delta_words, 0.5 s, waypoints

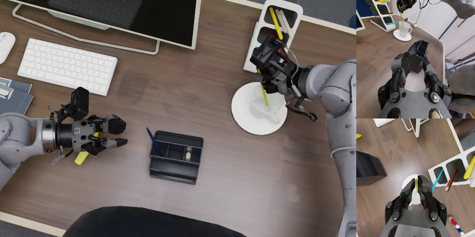R 206 844 357, -55 72 43, 61 -1 79, 6. L -133 831 197, 98 19 9, 15 -36 -92, 32. Camera 1034, 0 96 27, 100 0 0

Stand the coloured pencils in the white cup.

R left 4 down 45 near 1 tipnear 2 tipright 2 close 6 L right 0 tipaway 0 close 1
